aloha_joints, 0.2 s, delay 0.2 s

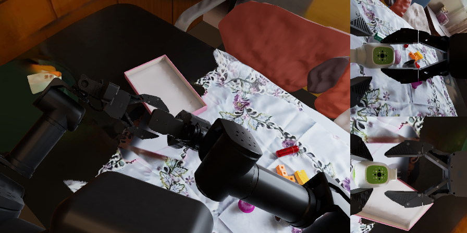R joints -55 -25 65 -130 -10 84 31, 442 79 141, 42 46 -78, 90 -8 43, 50. L joints -18 38 -12 -93 7 -10 -77, 450 125 132, 14 -88 -45, -90 8 -43, 73. Camera 25 -70 876, 52 19 -83, 34 -94 0
[-0.322, 0.665, -0.204, -1.622, 0.115, -0.180, -1.346, 0.68, -0.961, -0.432, 1.139, -2.275, -0.179, 1.474, 0.537, 0.46]

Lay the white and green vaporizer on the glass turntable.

[-0.322, 0.654, -0.214, -1.637, 0.103, -0.163, -1.335, 0.68, -0.962, -0.432, 1.139, -2.275, -0.182, 1.474, 0.534, 0.07]
